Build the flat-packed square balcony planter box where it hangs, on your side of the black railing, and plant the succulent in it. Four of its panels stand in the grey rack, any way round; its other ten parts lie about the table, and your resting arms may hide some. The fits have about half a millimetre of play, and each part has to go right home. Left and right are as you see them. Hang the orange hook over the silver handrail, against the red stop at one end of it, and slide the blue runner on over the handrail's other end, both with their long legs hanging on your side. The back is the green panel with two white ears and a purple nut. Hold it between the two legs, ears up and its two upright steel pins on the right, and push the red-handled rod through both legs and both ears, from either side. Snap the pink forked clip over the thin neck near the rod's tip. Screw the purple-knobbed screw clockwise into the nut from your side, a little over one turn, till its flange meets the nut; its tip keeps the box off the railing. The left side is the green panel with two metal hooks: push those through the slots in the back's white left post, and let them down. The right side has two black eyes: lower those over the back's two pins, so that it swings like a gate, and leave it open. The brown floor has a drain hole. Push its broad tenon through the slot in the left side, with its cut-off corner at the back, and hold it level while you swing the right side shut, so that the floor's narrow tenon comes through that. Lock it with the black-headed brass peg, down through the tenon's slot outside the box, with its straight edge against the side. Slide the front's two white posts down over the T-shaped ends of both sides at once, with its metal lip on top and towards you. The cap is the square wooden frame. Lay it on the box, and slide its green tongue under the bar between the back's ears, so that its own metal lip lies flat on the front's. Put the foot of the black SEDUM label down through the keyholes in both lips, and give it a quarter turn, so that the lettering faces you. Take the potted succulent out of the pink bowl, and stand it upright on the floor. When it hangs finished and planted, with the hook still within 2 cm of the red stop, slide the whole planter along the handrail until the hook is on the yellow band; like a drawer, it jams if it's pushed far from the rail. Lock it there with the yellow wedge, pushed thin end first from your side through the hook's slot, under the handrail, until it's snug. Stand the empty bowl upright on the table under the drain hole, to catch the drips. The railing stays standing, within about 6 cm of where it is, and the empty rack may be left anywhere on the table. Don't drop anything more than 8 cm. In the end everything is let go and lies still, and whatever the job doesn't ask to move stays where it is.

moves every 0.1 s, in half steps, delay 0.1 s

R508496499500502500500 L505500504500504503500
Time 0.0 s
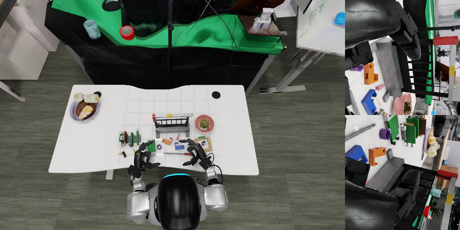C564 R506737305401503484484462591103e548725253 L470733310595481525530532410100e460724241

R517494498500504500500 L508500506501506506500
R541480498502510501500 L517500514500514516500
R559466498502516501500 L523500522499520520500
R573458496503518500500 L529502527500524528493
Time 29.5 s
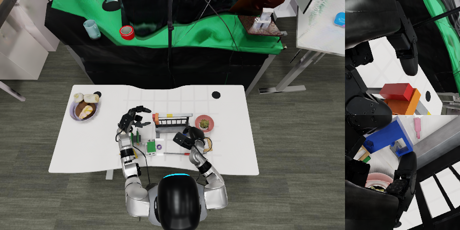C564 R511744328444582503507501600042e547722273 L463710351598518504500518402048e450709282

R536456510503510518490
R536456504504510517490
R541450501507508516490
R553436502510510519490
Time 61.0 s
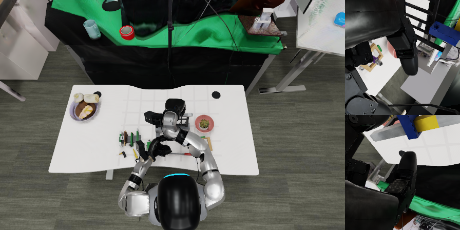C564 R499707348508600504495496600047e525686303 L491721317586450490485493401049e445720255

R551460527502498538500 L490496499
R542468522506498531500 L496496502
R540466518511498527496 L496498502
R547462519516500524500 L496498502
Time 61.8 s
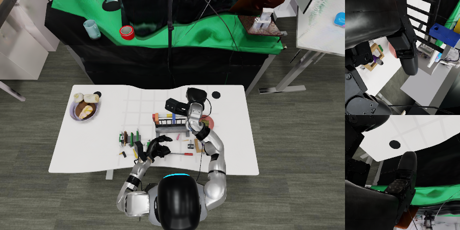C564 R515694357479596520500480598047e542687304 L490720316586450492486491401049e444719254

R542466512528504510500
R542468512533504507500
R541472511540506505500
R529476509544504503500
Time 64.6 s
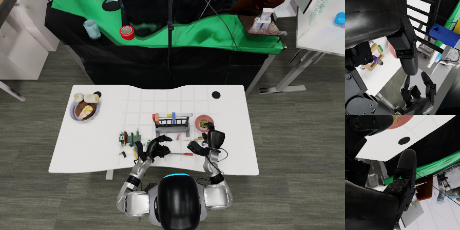C564 R535729335465568564519438576037e555723257 L490720316586450492486491401049e444719253

R483574465461498512500
R484562469468498510500
R483564465465498510500
R475570458461496512500
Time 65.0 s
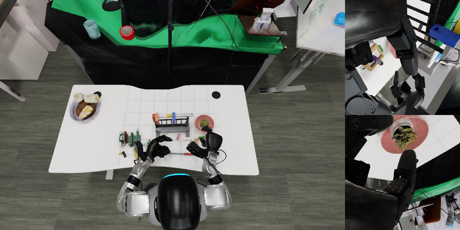C564 R533738331461576552522453585037e553723256 L490720316586450492486491401049e444719253

R480562462467496511500
R475560458465496510500
R472564453461496512500
R473556457468498510500
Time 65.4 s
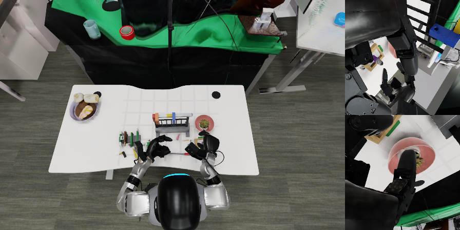C564 R529746325456582537522470593037e552724255 L490720316586450492486491401049e444719253

R475554455468498510500
R472550453468496510500
R473550451467496509500
R480536462476496506500
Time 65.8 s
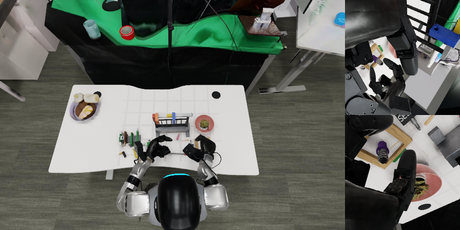C564 R525753320452585523523486596037e550724254 L490720316586450492486491401049e444719253

R483532465479496506500
R481528466482496506500
R481528466481498507500
R483526467482498506500
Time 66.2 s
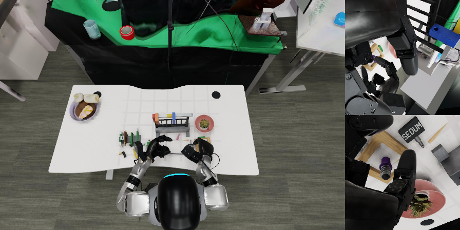C564 R523756316450585515522495598037e549725254 L490720316586450492486491401049e444719253

R486524470485498506500
R486522470485498506500
R486522470485498506500
R486522470485498506500
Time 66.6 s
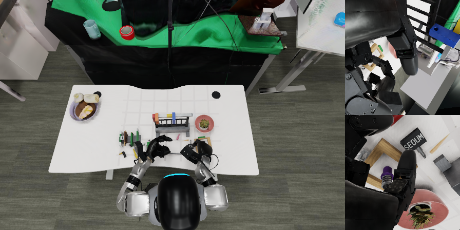C564 R522758314449585510522501598037e549725253 L490720316586450492486491401049e444719253

R486518473486498504500
R491514477489498504500
R493512481492498504500
R494508485
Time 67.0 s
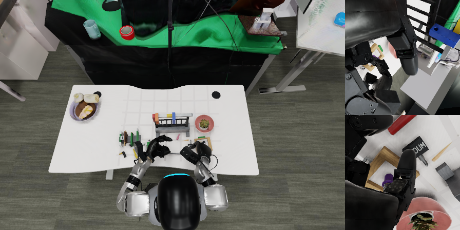C564 R521759312448585506521506598037e548725253 L490720316586450492486491401049e444719253

R494508485
R494508485
R495506488
R494502492
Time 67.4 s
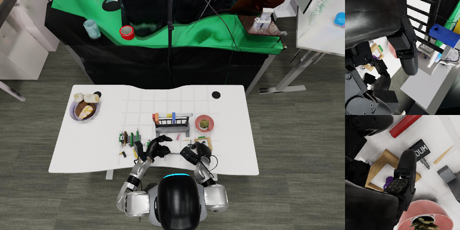C564 R520760311447585505521507597037e548725253 L490720316586450492486491401049e444719253

R495500496
hold
hold
hold
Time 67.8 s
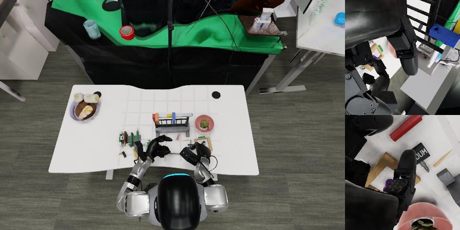C564 R520760310447585504520508598037e548725252 L490720316586450492486491401049e444719253

R496510499500500500491
R493520499500500500491
R487532500500500500490
R484538500500500500494
R489532501
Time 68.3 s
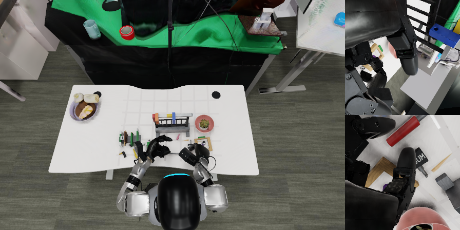C564 R518763310446584504520508598027e547725252 L490720316586450492486491401049e444719253

R492524501
R495514503
R495510503
R496510499498498499476
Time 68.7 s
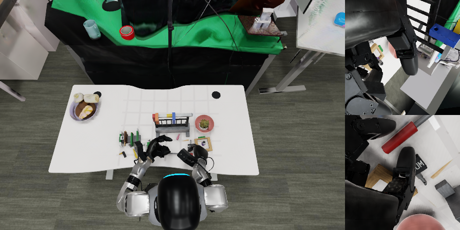C564 R517767310446584505520507598026e545726252 L490720316586450492486491401049e444719253

R497510497498498499476
R498502493497500500481
R500502497498500499490
R498502496497500500490
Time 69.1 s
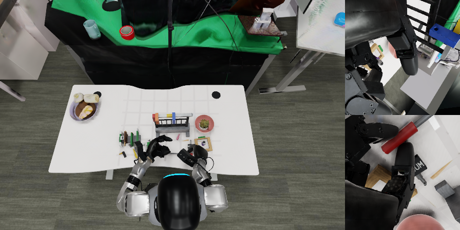C564 R517767310446584505520507598013e545726252 L490720316586450492486491401049e444719253

R500502497498500499490
hold
hold
hold
hold
